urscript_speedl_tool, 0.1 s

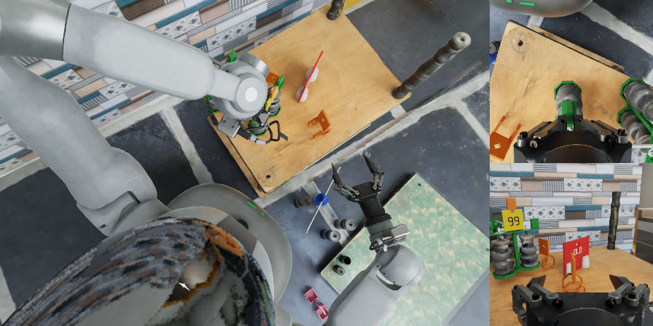R 300 758 174, -28 17 94, 96 1 28, 97. L 30 707 287, 14 96 22, -84 0 53, 8. Camera 1257, 0 98 21, 100 0 0

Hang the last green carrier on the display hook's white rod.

speedl(in_tool([0.000, 0.000, 0.000, 0.00, 0.00, 0.00]), a=5) # right
rq_move(0) # right
speedl(in_tool([-0.005, -0.002, -0.008, 0.00, 0.00, 0.00]), a=5) # left
rq_move(255) # left
